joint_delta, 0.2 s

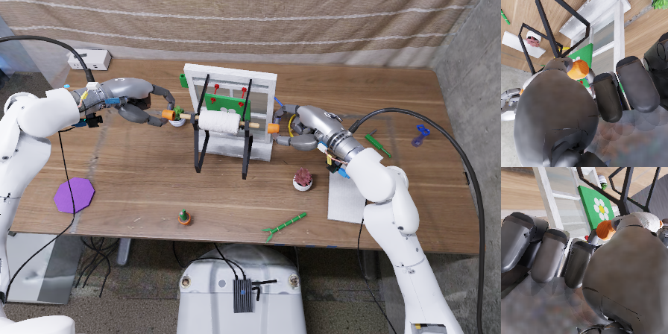R joints -63 -39 5 -135 -11 -20 35, 505 -100 299, 12 79 -60, -99 13 -2, 22, tips -34 -150 231, -31 -178 232, -14 -149 135, 6 -152 126, 27 -155 120. L joints 37 56 5 -113 6 1 -51, 541 172 302, -8 -50 -86, 99 -11 -2, 22, tips -39 151 230, -40 180 230, -9 138 133, 10 140 129, 36 142 125. Camera 72 -47 947, 45 1 -89, 2 -100 0

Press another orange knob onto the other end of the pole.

R509506485496497491494478m500500500l500500500 L500500500500500500500478t500500500
